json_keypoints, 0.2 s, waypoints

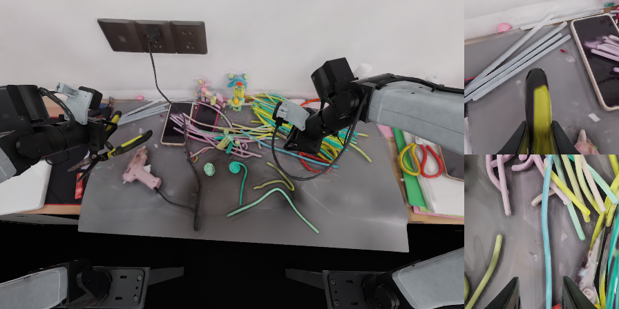R 346 -143 75, 14 39 -91, 93 -37 -1, 31. L 367 334 115, 70 -20 -68, -26 -96 1, 16. Camera 59 4 557, 46 1 -89, 2 -100 -1
{"right": {"points": [328.7, -189.5, 184.6, 322.5, -133.5, 75.7, 369.4, -152.4, 75.0]}, "left": {"points": [282.5, 358.1, 197.0, 362.2, 316.4, 115.5, 371.7, 351.2, 115.0]}}

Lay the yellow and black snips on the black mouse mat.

{"right": {"points": [332.6, -194.2, 181.5, 327.4, -139.4, 72.1, 373.3, -158.6, 71.6]}, "left": {"points": [271.4, 442.9, 178.4, 359.0, 455.7, 96.8, 353.2, 474.8, 96.1]}}
